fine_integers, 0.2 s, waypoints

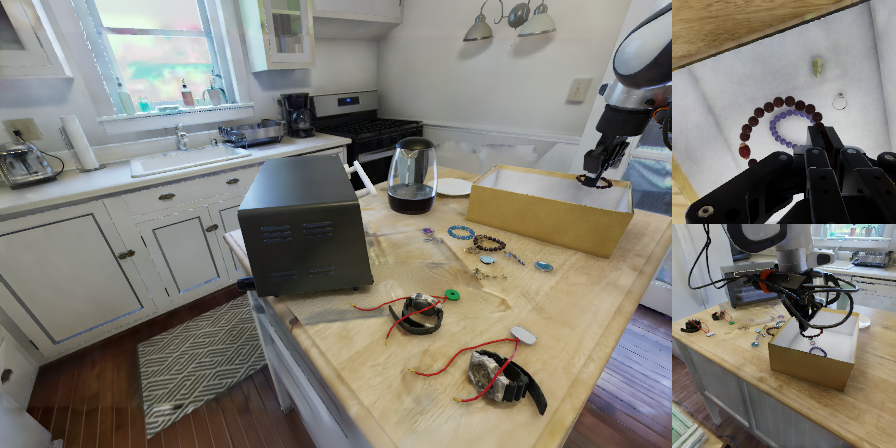R 405 -369 146, 11 -11 -99, 20 98 -9, 7. Camera 302 467 382, 71 -53 -47, -63 -78 -6
40523,-36876,14566,2965,30065,-1555,731

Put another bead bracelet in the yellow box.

41455,-38909,11066,2468,30017,-1465,28
